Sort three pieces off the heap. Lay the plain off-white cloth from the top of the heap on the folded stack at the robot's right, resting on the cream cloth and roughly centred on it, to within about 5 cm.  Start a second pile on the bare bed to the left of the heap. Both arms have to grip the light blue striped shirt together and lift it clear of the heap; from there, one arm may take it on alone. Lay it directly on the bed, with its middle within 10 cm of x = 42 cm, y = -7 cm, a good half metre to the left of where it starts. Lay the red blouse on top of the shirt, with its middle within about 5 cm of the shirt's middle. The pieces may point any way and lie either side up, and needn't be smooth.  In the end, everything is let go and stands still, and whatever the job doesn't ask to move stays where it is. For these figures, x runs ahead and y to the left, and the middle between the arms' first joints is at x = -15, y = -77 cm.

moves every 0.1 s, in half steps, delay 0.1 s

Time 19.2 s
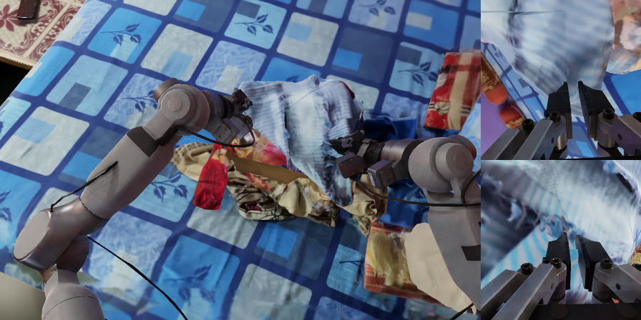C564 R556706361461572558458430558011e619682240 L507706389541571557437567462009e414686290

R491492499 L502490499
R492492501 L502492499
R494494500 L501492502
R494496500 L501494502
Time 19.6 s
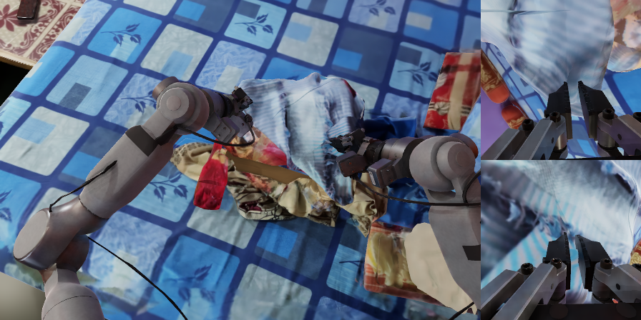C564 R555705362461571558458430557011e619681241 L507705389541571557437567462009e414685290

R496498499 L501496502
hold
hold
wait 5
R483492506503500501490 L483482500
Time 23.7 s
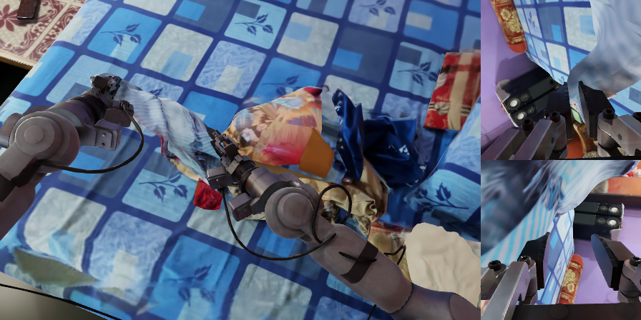C564 R485699361449535579479406528041e598694252 L433675382505554584468580450010e374645247

R592484424494514506500 L494536481500480500492
R593484426493514504500 L466540488500490500492
R594486428491514505500 L446546495
R594482428493516504500e546524419 L408540502
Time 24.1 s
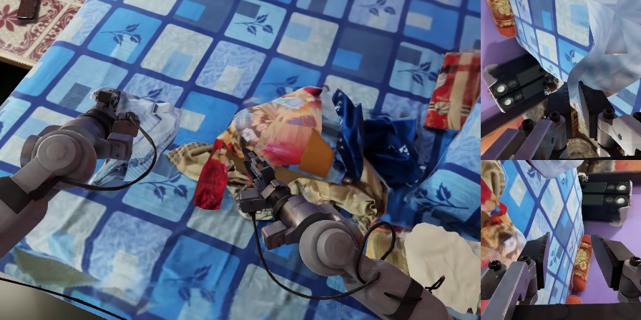C564 R506697346457538582486408535041e613695238 L429683379497554584475581447010e374642245

R596486429493516504500e538530413 L398538503
R594486428492516507500 L379532505
R599486430492516507500 L369530507
R597484431493516504500 L367534507497494503492
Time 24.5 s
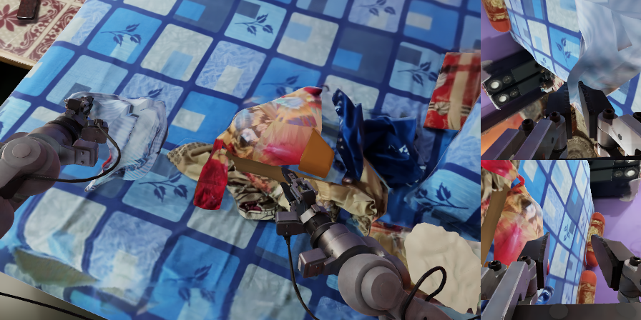C564 R527695333466542584494410543041e623697221 L410690379498554584474581447009e374631237

R599488432493516504500e531504400 L374538507497494503492e506474492
R590488435495514504500e520508404 L382542509496496501492e505480502
R583490440493514504500 L383550504494498502492
R560492458494512502500 L387556505496496499492
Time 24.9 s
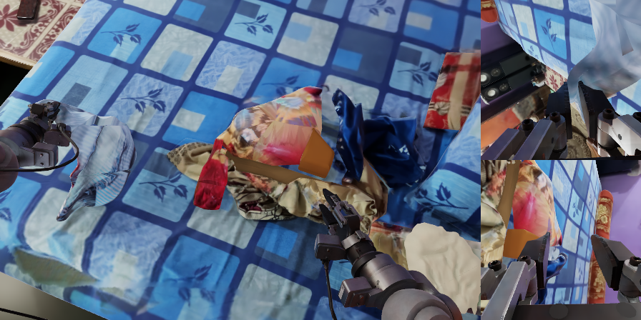C564 R547693320475546585502412548041e630696202 L387698381497556583473579445009e374627235

R540492474498508501500 L392564505494496500492
R516498484e492516477 L406572505
R505498496e485526493 L411568505
R496500499 L420576502
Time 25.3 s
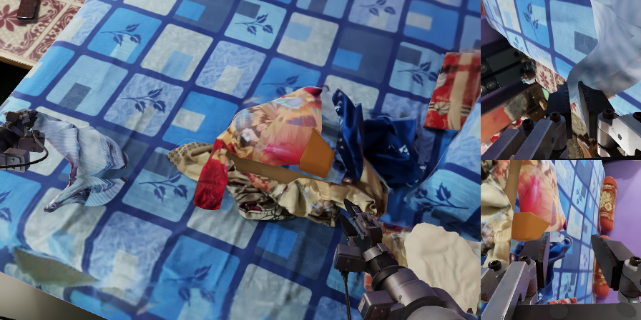C564 R555692315479547585504413549041e632695194 L369711382497558581474578443009e374631239

L424580501
L434588497
Re485524501 L442592497
Re480530503 L456576496494498500492
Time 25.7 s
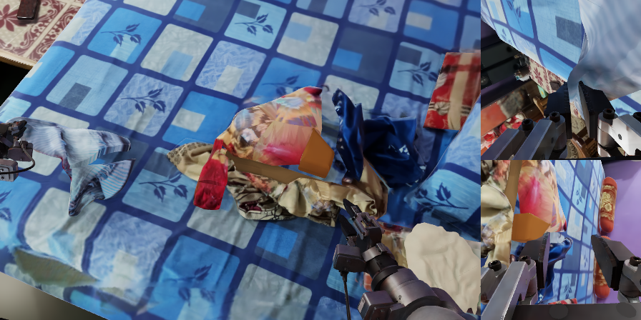C564 R555692315479547585504413549041e630697194 L356725383496558581474578443010e374638244

L463558498492498501492
L468546500492498501492
L471546501492498501492
Re478532503 L475546502492500501492
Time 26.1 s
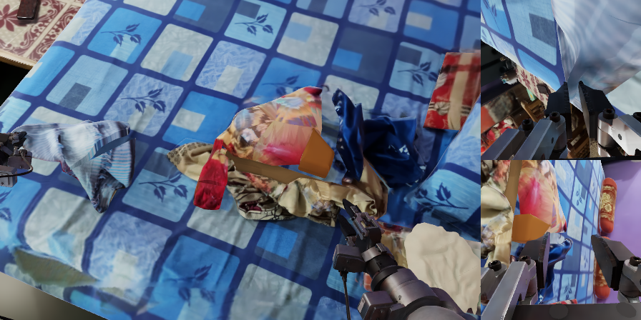C564 R554692315478547585505413549041e628700194 L349738383496563578474575439010e374647249

Re473536503 L477546501491500499492
L478542503493498498492
L478536503494498500492
L484522501
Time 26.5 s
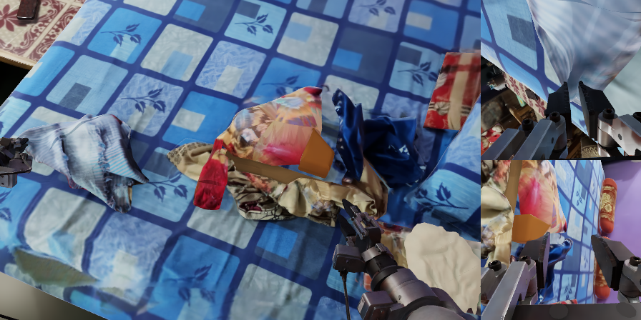C564 R554692315478547585505413549041e626703195 L346746383497567574474571435010e375654252

Re484522501 L492508501
Re484520501
hold
hold
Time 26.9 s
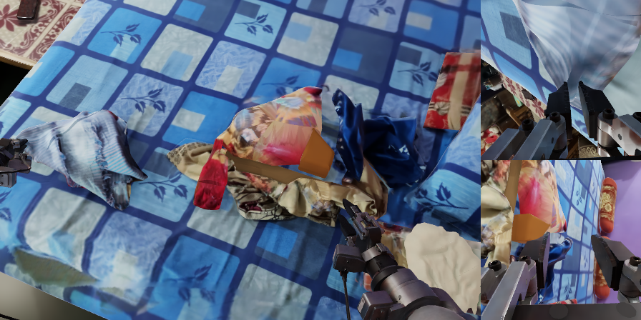C564 R554692315478547585505413549041e625705195 L345749384496568573474570434009e376656254

hold
hold
hold
hold
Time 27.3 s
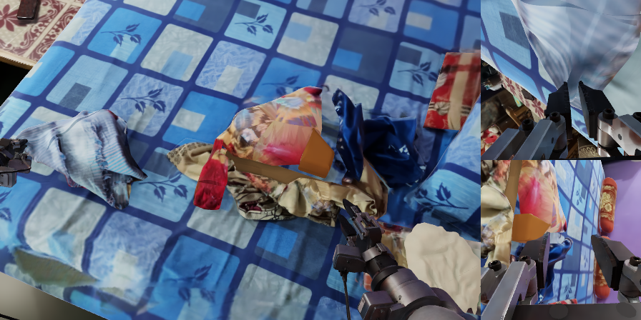C564 R554692315478547585505413549041e624705195 L345749384496568573474570433009e376656254

hold
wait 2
L499500498500500500534
L500500500500500500534
L500500500500500500527
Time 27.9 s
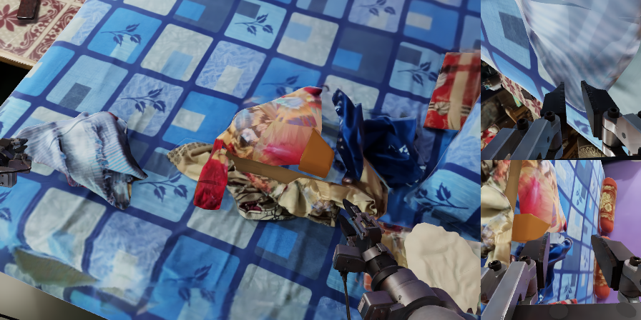C564 R554692315478547585505413549041e624706195 L345749383496568573475570433024e376656254

L500498500500500500509
hold
hold
hold
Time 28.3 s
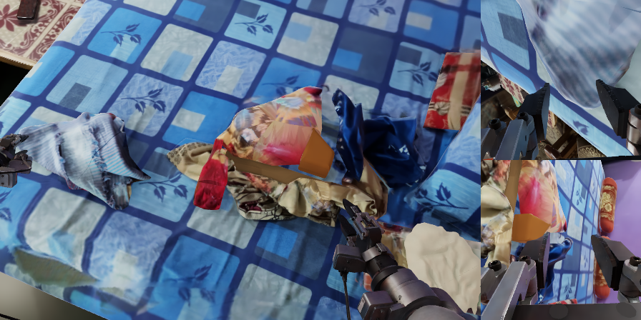C564 R554692315478547585505413549041e624706195 L345749383496568573475570433042e376656253

hold
L501476491
L505456484
L512428466
L527412455
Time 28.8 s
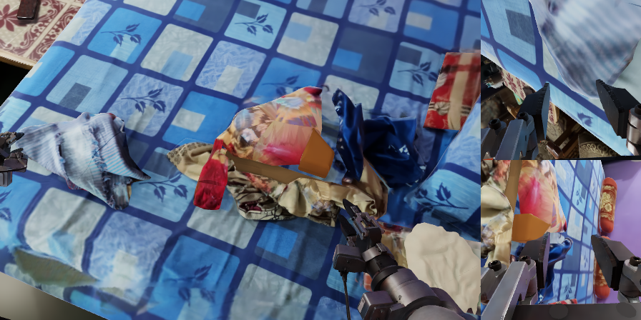C564 R554692315478547585505413549041e624706195 L345742381495568573475570433042e375650250

L560424452501516502500
L592450454501532504500
L618488455501540502500
L622504462501542504500
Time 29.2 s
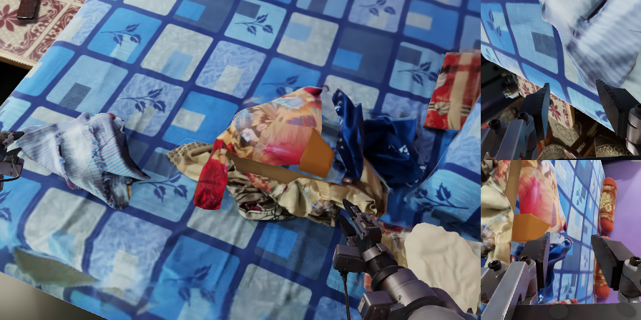C564 R554692315478547585505413549041e624706195 L357727373504566575464571439042e374633242

L627516465501544504500
L626512467503544503500
L624510466503544503500e506482504
L624510466501544504500e505486509
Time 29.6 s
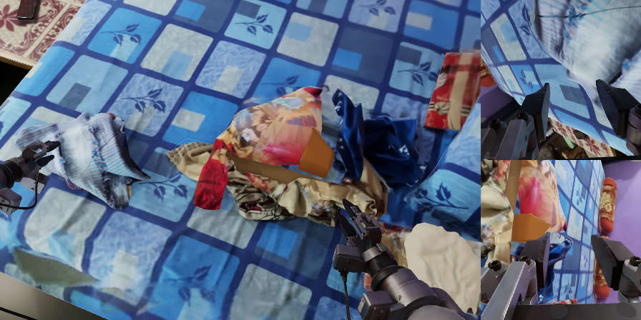C564 R554692315478547585505413549041e624706195 L379728367523565573447571453042e375629240

L624508468501544504500
L625506470503542501500
L627506469504542501500
L629506469505544502500
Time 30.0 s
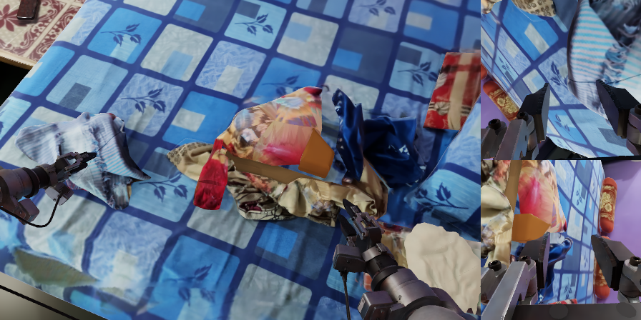C564 R554692315478547585505413549041e624706195 L406730360544565562431569477042e375628241

L629506469503544503500
L628504473503544501500
L629510475504544501500
L627514476504544501500e498556532
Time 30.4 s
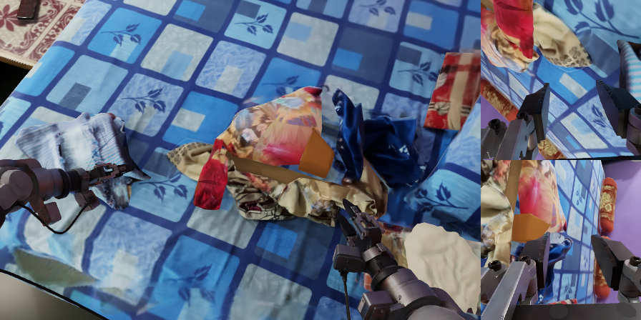C564 R554692315478547585505413549041e624706195 L431733354559566547425566502042e374634244

L625522476502526499500e501546527
L620530480501506497500
L616542473
L609544473
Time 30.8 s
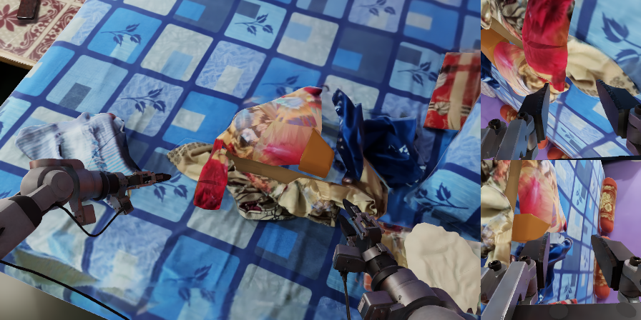C564 R554692315478547585505413549041e624706195 L454738350565565539426565514042e374644249

L582532480
L559520486
L528508497
L512500498
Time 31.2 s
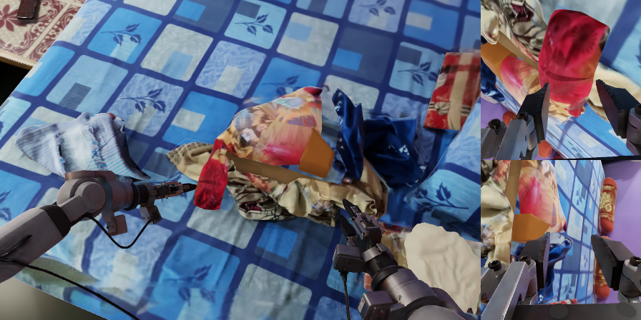C564 R554692315478547585505413549041e624706195 L468745347565565538426566514042e375653252

hold
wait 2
L511512509
L518524517502502499500
L522532520504502499500
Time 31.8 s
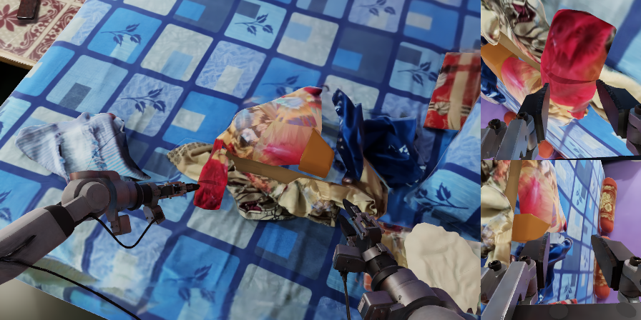C564 R554692315478547585505413549041e624706195 L470746348566565538426566515042e376656253

L521532525
L520528521
L518522515
L515520514
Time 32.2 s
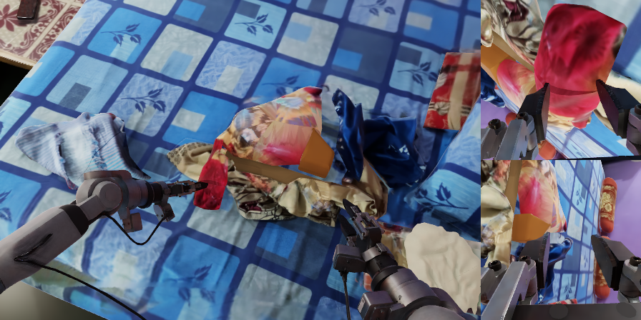C564 R554692315478547585505413549041e624706195 L475752352566564539427566516042e378666255

L517520511
L508514506500502500460
L502508499500502500460
L499508496498500501470
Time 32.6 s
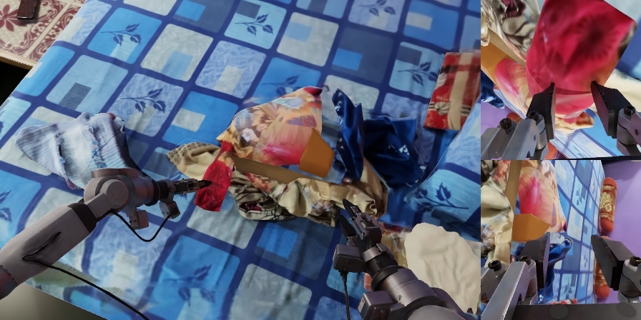C564 R554692315478547585505413549041e624706195 L477753354567563540427566517022e379671257

L497512492496500501487
L497512492496500501488
L497512492498500501488
L498510494498500501488
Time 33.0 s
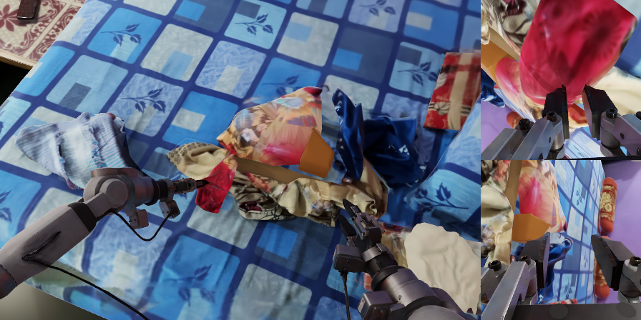C564 R554692315478547585505413549041e624706195 L477753354567563540427567517013e379670257

L498492494
L498472494
L500448500
L503430509
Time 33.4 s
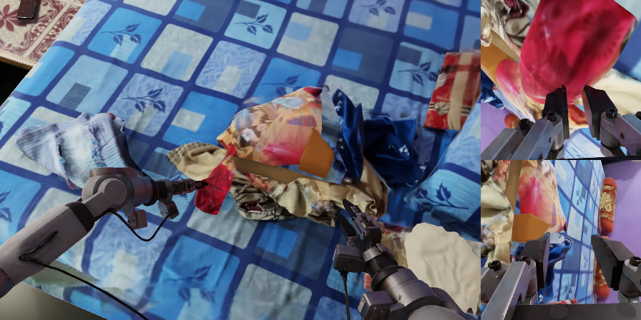C564 R554692315478547585505413549041e624706195 L477751353566564538427566516013e379668256

L506410517504496499490
L507398521502494499490
L512392530504492499490
L514392540504488499490
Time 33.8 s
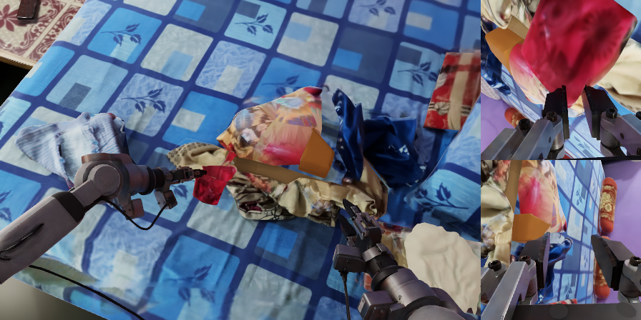C564 R554692315478547585505413549041e624706195 L477735356565565540426566512013e378663256

L516400545504484499490
L517406551506482498490
L518428540503486497490
L516444528503490497490
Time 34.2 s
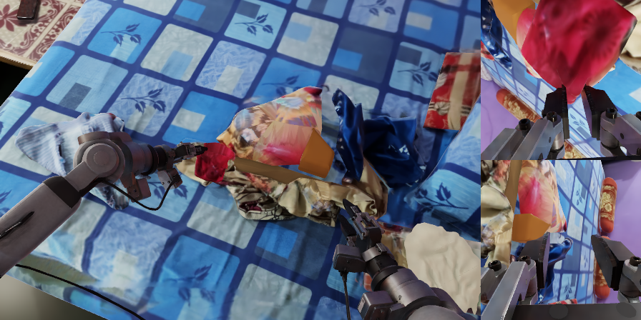C564 R554692315478547585505413549041e624706195 L479719364559565548424565504013e378664258

L508466516503494497490
L506480506
L505490502
L503490503
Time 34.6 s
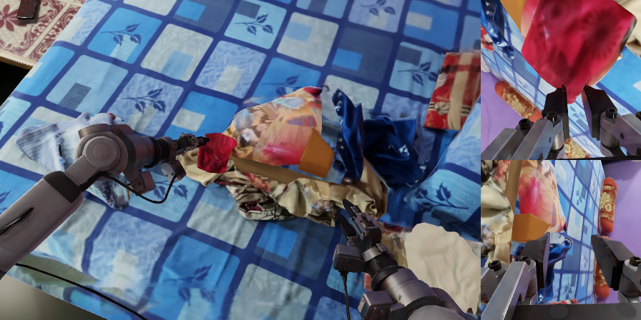C564 R554692315478547585505413549041e624706195 L480715366557564551425566502013e379665259

L503490503
L503492501
L503494501
hold
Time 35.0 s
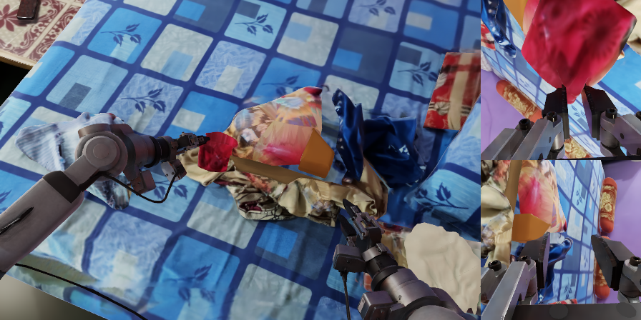C564 R554692315478547585505413549041e624706195 L480714367558564551425566502013e379665259

hold
hold
hold
L481486506500494500490
L463470515502488499490
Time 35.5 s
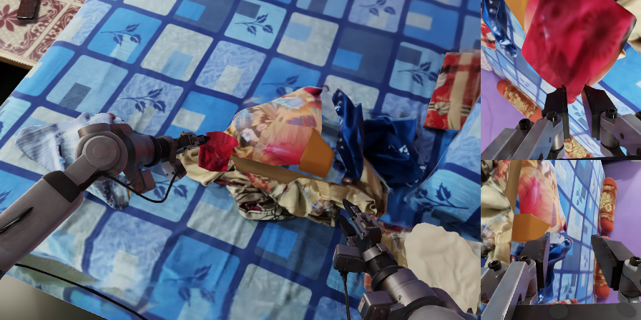C564 R554692315478547585505413549041e624706195 L480713367558563551425567502012e379664259

L431450526504478501490
L411442530504472501490
L393450532503470501490
L384464531501470502490
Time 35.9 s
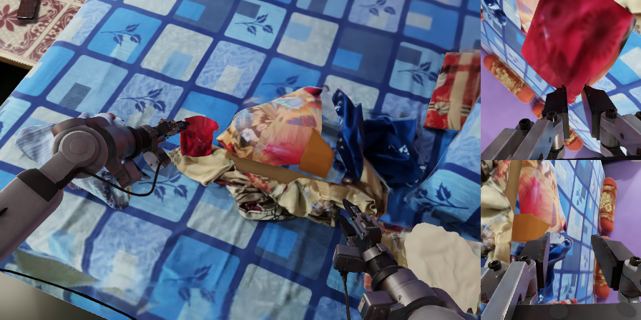C564 R554692315478547585505413549041e624706195 L466703372549562561427567491012e376655253

L375482530501470502490
L371494529499470503490
L367506526496470501490
L368502528498468501490
